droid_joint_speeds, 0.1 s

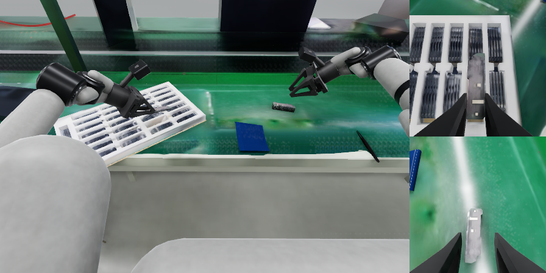R joints -53 26 -18 -39 0 -5 -86, 656 -243 75, 15 68 -71, 98 -20 1, 34. L joints -8 57 7 -127 24 51 -57, 545 222 81, 40 -58 -71, -82 -57 0, 18. Torso joints 480. Base. Camera 64 59 457, 70 0 -72, 0 -100 1

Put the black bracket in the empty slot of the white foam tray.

[0.13, -0.09, 0.41, 0.07, -0.32, -0.09, -0.06, 0.61, 0.09, 0.02, 0.05, -0.01, 0.00, 0.00, 0.03, 0.85, 0.000, 0.000, 0.000, 0.00]
